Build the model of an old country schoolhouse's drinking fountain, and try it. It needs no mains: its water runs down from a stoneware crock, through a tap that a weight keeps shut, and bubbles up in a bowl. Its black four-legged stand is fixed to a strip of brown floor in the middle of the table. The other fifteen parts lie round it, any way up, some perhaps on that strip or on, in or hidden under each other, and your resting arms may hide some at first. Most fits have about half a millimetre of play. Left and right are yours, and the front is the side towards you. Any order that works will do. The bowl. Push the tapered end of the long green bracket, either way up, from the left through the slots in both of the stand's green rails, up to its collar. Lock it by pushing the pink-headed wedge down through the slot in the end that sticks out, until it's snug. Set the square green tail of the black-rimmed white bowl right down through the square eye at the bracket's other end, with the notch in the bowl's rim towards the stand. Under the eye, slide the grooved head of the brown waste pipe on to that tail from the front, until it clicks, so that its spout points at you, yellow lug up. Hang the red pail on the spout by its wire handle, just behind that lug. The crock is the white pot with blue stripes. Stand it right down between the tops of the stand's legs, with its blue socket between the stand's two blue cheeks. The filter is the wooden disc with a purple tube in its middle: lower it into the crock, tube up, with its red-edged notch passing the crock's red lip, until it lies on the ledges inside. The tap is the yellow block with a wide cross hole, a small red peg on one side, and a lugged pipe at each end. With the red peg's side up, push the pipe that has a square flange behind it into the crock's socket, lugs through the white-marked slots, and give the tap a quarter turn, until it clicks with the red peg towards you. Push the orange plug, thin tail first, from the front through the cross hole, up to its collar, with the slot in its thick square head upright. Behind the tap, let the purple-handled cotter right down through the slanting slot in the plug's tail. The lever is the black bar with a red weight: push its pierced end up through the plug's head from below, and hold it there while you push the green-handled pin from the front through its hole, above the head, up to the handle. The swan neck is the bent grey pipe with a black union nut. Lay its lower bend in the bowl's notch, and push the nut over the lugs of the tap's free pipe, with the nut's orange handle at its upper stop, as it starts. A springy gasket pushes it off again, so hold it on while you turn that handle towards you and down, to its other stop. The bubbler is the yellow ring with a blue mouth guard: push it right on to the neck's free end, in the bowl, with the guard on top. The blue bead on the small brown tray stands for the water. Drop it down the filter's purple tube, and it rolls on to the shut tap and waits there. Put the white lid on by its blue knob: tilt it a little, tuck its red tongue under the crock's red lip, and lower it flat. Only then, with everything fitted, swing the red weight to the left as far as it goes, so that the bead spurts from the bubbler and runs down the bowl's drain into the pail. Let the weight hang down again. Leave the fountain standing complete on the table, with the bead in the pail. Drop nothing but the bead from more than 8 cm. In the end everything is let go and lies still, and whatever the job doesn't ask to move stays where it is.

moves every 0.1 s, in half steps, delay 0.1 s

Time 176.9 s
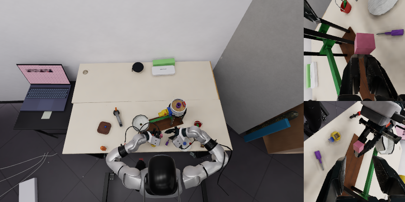C564 R521736304422563503448433553044e587711269 L512749311574557535479569430009e441732270

L506496503
L506494500
L506492497
L506492497
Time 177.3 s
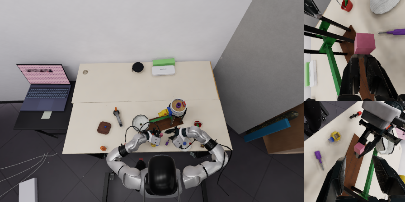C564 R521736304422563503448433553044e587712269 L512749312574558535480568430009e442732270

L507492499
L506494497
L503496497
hold
hold
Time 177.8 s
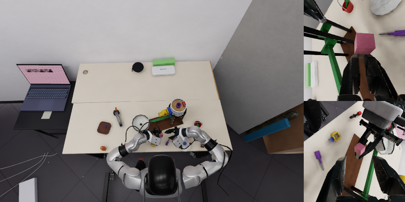C564 R521736304422563502448433553044e587712269 L513749312574557535480569430009e442732270

hold
hold
R486510503500500500490
R474518505499500499490
R479520507500502497493
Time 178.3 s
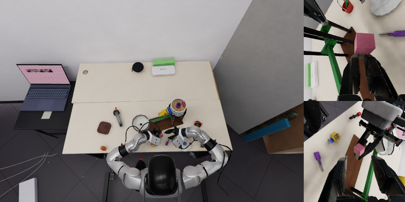C564 R519737304422562502448433554036e587712270 L513749312574557535480569430009e442732270

R483518505
R482516504
R480514503
R484512504
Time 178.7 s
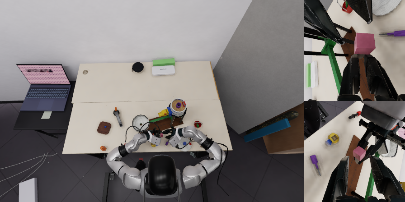C564 R515740305422563502449434555035e585715273 L513749312574557535480569430009e442732270

R491508503
R490508501
R489508503
R484510501
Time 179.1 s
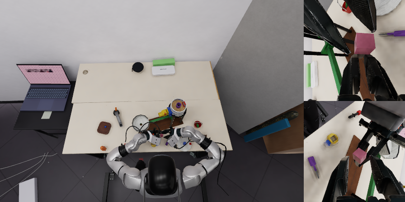C564 R514741305422563502449434555035e584716274 L513749312574557535480569430009e442732270

R487508501
R493504501
hold
hold
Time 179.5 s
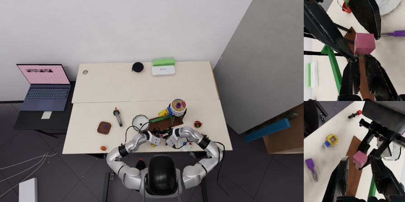C564 R512742305422563502449435555035e583716275 L513749312574557535480569430009e442732270

hold
R496500499
R494498497
R497500497500498500476
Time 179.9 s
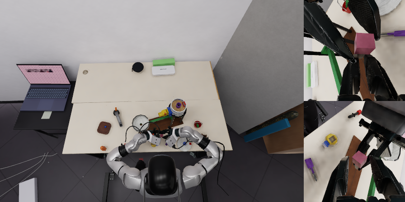C564 R512742305423563503448434554035e583716275 L513749312574557535480569430009e442732270

R500500500499500499476
R500500500500500500486
R500500500500500500488
R500500500500500500488
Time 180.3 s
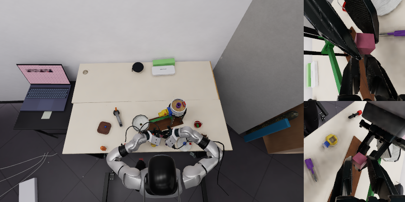C564 R512742305423564502448434554023e583716275 L512749312574557535480569431009e442732270

R500500500500500500488
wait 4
L500500500500500500514
hold
L500498500500500500519
L500498500500500500510
L499498499500500500505
